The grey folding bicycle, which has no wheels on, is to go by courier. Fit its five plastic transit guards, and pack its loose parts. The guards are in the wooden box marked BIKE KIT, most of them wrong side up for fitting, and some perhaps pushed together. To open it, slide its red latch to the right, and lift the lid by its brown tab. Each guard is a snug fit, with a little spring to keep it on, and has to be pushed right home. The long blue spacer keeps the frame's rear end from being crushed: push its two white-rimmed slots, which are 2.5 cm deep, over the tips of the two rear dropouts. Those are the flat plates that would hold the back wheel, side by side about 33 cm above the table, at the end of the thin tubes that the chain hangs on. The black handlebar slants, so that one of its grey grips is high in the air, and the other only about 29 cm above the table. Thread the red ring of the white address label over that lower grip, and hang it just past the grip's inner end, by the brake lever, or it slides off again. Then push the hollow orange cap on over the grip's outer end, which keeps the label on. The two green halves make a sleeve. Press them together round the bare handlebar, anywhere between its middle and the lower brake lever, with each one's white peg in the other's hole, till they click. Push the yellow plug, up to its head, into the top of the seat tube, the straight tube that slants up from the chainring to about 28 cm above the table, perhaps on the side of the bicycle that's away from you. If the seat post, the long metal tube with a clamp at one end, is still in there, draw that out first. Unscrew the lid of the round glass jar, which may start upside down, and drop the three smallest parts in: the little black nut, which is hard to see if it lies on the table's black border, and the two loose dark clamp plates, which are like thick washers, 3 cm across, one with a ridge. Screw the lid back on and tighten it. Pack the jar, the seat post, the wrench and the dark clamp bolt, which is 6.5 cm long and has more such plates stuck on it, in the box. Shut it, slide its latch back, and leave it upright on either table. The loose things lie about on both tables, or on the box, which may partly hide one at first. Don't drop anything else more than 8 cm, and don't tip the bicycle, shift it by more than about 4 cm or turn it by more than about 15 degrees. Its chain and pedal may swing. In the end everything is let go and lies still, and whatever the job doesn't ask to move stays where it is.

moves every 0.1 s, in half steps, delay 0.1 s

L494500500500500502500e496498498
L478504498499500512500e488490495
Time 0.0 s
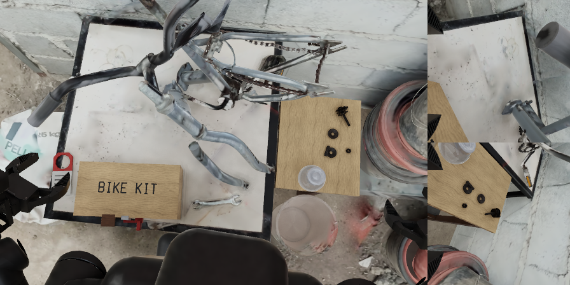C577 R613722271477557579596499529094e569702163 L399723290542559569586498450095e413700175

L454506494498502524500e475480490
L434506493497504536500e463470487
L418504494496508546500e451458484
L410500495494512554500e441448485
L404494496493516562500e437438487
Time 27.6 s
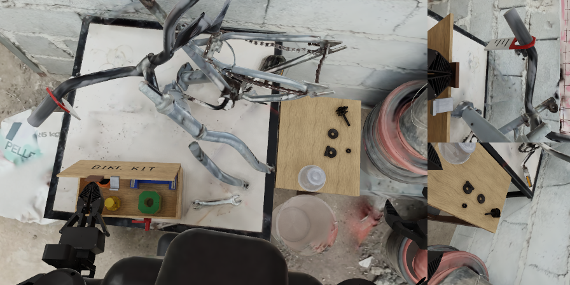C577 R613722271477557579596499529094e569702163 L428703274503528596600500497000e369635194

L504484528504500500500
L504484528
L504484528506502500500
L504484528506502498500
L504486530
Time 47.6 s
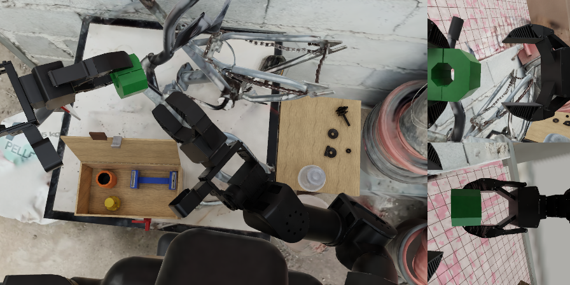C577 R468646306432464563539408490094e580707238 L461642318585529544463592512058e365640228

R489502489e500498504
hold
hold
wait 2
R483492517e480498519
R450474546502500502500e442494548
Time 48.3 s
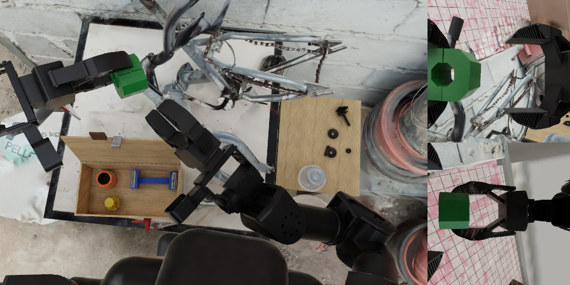C577 R466646306430464562538408489094e578706241 L461642318585529544463592512058e365640228

R444470554e434492553
R470484530e466494527
R493496508
hold
hold
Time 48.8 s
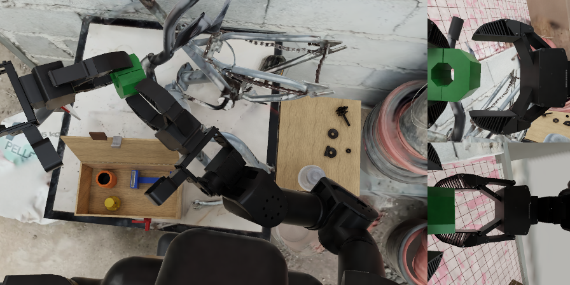C577 R458642312431463562539409488094e570705247 L461642318585529544463592512058e365640228

hold
R500500502502500500460
R500500502502500502460
R500502502500500500460
R500502500500500500460
R500500500500500500460
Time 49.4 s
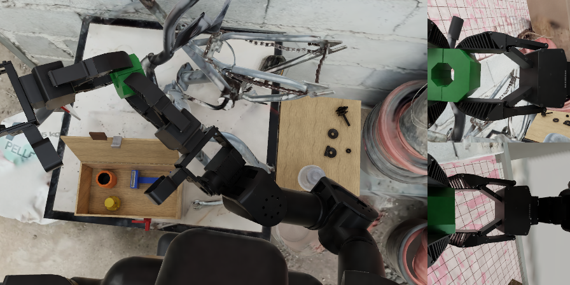C577 R458642312431462562539409488058e570705248 L461643318585529544462592512058e365640228

R500500500500500500460e507492509
R500500500500500500460e507492509
R500500500500500500460
L500500500500500500521
L500500500500500500521
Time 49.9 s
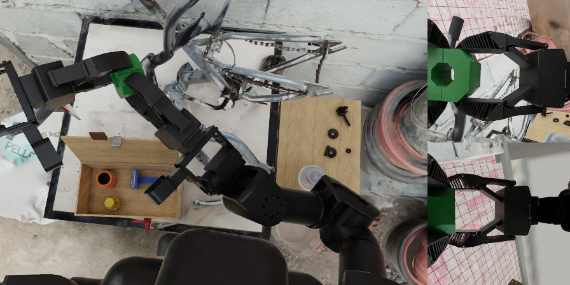C577 R458642312431462562539409488058e571705248 L461643318585529544463592512059e365640228

L500500500500500500518
L500500500500500500508
L490498495
L483494493
L484496497
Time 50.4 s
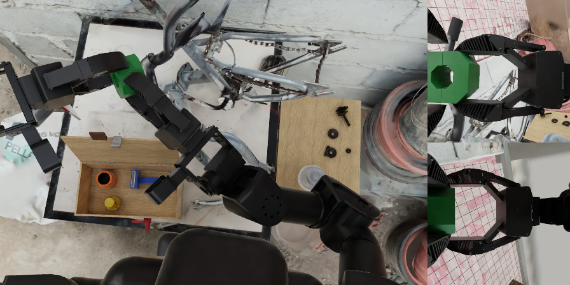C577 R458642312431462562539409488058e571704248 L460642317585529544463592512078e365640227

L486496497
L485494493
L482494495
L484494497
L486494497
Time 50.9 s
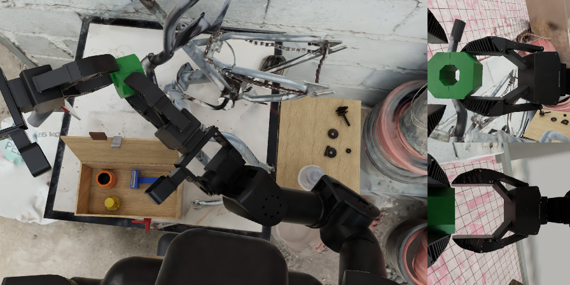C577 R458642312431462562539409488058e571704248 L457641316585529544463592512078e364639224

L486494495
L486496495
L488496497
L488496497
L488496497
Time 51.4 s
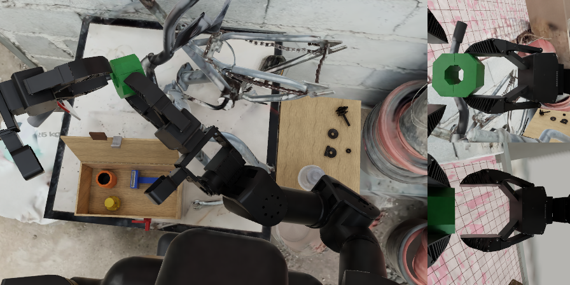C577 R458642312431462562539409488058e571704248 L455640315585529544463592512078e364639222

L490496499
L490496497
L490496497
L490496497
L490496497
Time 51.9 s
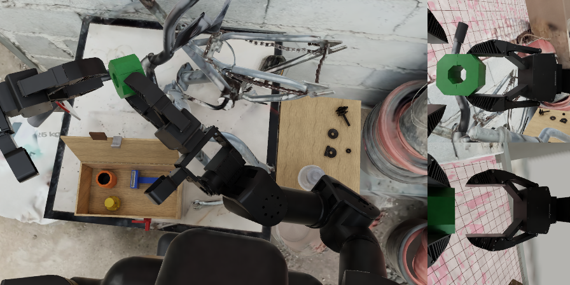C577 R458642312431462562539409488058e571704248 L453640314585529544463592512078e364639221

L490496497
L490496497
L490494497
L488494497
L492498499
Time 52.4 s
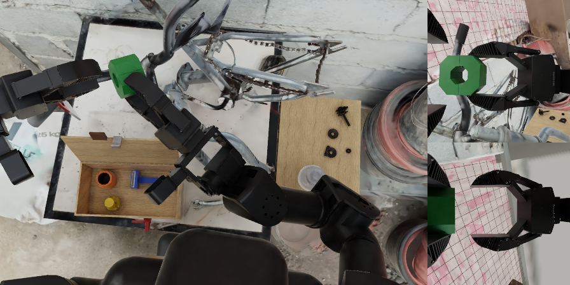C577 R458642312431462562539409488058e571704248 L451639313585529544463592512078e364638220

L496500502
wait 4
L498498506e500502504
L496494522498496500500e501508516
L497488544496492500500e501514534
L497484560494490500500e502518552
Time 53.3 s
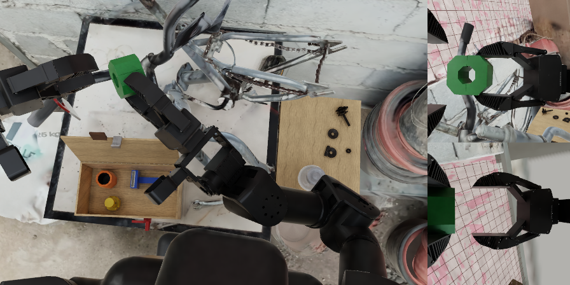C577 R458642312431462562539409488058e571704248 L450638318583530547462592509078e365639225

L502480572492488499500e507516567
L508476583488488503500e514506581
L516474583483488509500e521492592
L524470580481488513500e529476595
L528468572480490519500e537456591
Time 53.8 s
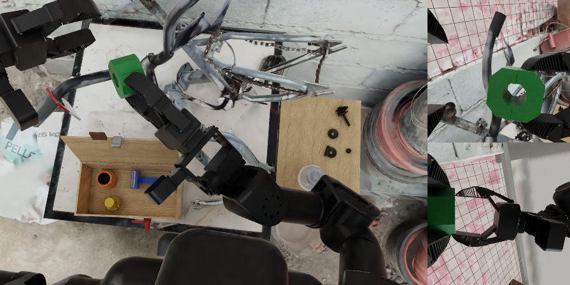C577 R458642312431462562539409488058e571704248 L452633339575542551456589491078e369638243

L527464560478488526500e546436584
L522458546477484532500e553422570
L518448531479482534500e556410555
L507442517481480535500e559402537
L496436502483478535500e559402519
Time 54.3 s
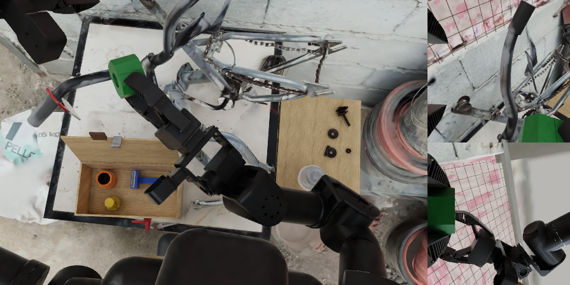C577 R458642312431462562539409488058e571704248 L456623349550572548436568465078e382620260

L487434489485476533500e558406505
L483434483488478529500e553416494
L482440478490480523500e545432489
L485452481495482516500e533452489
L491472487497490510500e519472491
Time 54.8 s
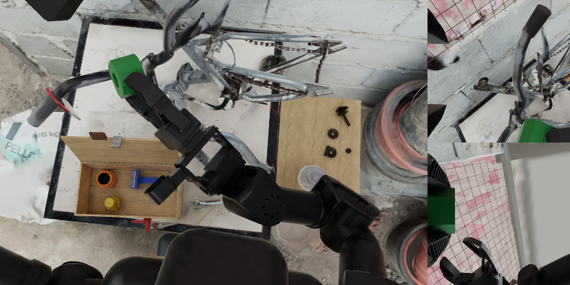C577 R458642312431462562539409488058e571704248 L452609345522586546431547446078e393602260

L496490496e508488497
hold
hold
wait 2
L521510486499504510500e510488499
L560540455495514538500e535462493
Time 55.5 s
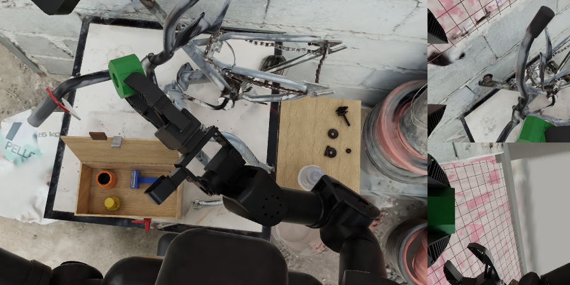C577 R458642312431462562539409488058e571704248 L452608344518587546429544445078e398596258

L589578415491524569500e568432481
L571606391489526589500e587416465
L517610391489516593500e588420451
L471590409490506581500e578436448
L464554443492500552500e551462462
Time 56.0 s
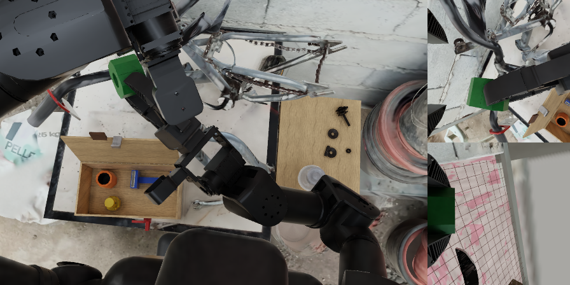C577 R458642312431462562539409488058e571704248 L463631319461584537412479457078e413582252

L478518478496498520500e519486483
L492504495
hold
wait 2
L491520507e496504506
L474554522498500502500e487512515
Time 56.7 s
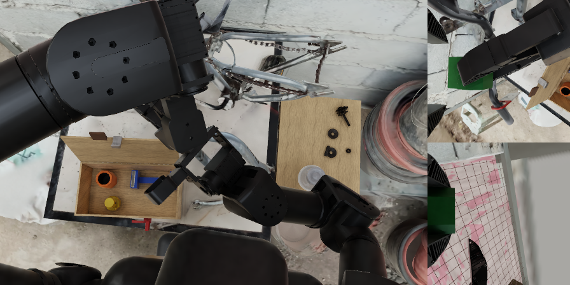C577 R458642312431462562539409488058e571704248 L460635317454581536415471456078e418579249

L468562524e482516519
L481540511e489510513
L496512502
hold
hold
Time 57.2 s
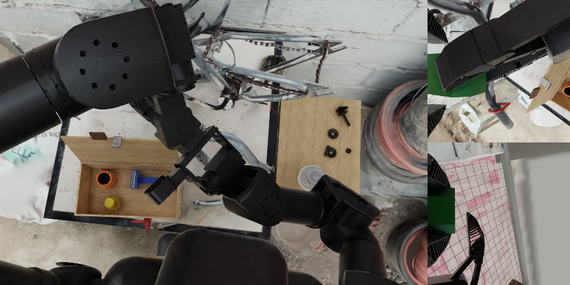C577 R458642312431462562539409488058e571704248 L456642320453581535415469457078e416580251

hold
L500502500500500498460
L500500500500500500460
L500500500500500500460
L500500500500500500460
L500500500500500500460
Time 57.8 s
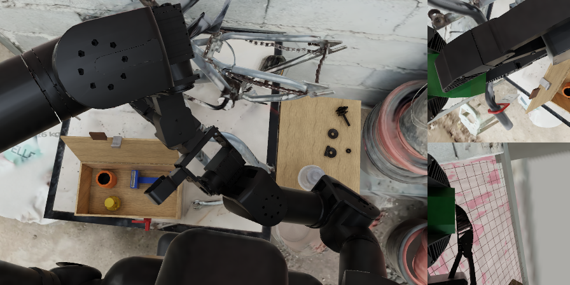C577 R458642312431462562539409488058e571704248 L456643320453581535415470457044e416580251

L500500500500500500460
L500500500500500500460
hold
R502500496 L498498504
R502502494 L498498506
R503502492 L497496510
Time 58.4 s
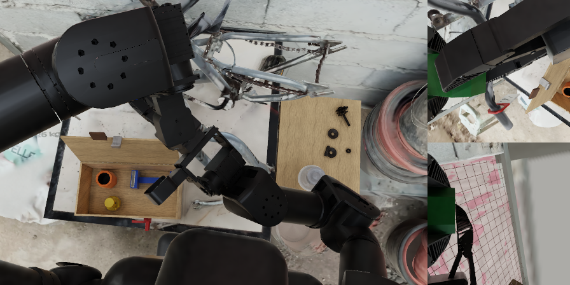C577 R459642312431462562539409488058e571704248 L456643320454581535415470457044e416581251

R503502490 L493494511
R503502490 L493496509
R502504494e510492505 L496500506
R502504494e511492507 L496498506
R501502492 L495498508
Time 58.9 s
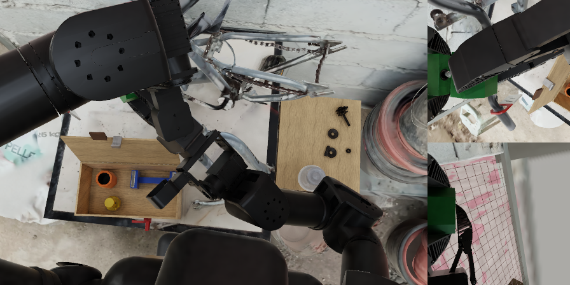C577 R459643310431462562539409488058e573704248 L455642322453581535415470457044e416581252

R501502492 L495498508
R502502494 L495498508e508496497
R502504496 L498498504e506494494
R500504498 L498496502
hold
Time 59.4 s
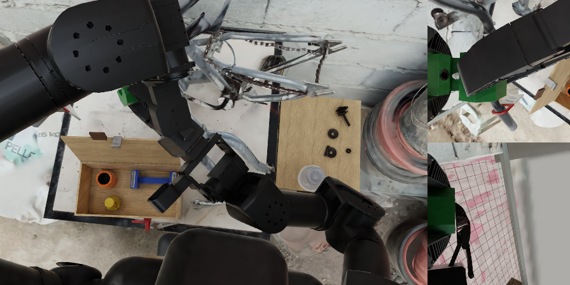C577 R460643309431462562539409488058e574704247 L455642323453581535415469457044e416581252

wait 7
R509522493498502500490e511506485
R524562474494504500490e532516456
R525572466492504497490e536516449
R510540479494502498490e518510471
R503506492
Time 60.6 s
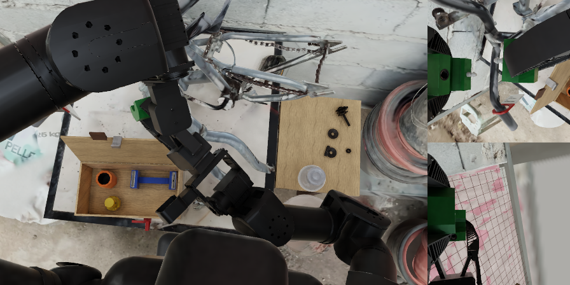C577 R464653304432465565538408490058e578706241 L454642323453581535415470457044e416581252

hold
hold
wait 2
R485512513496498498490e491496513
R445546538483496491490e466486545
R399584564472496480490e433470583
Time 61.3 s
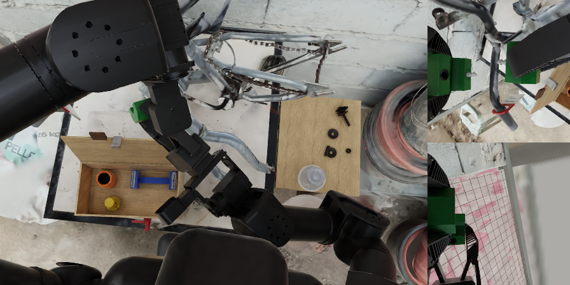C577 R459657308431471566536407497058e574704245 L454642323453581535415470457044e416581252

R370606568468496469490e414450604
R375610562471498462490e410434601
R402594548479500462490e421432582
R445558534490502475490e450452550
R481520517499502490490e480478521
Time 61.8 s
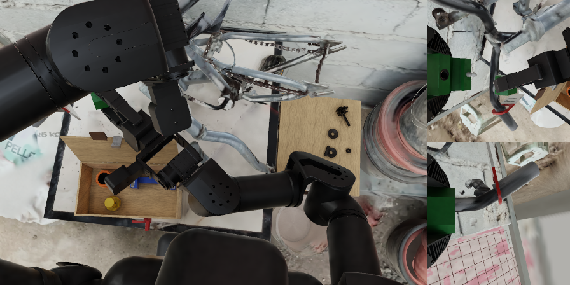C577 R432682321427507568509403521058e557693264 L454642323453581535415470457044e416581252

R496504506
hold
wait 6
L499506510496502496490e495506510
L493524536489504487490e483526533
L475554564482504476490e465552559
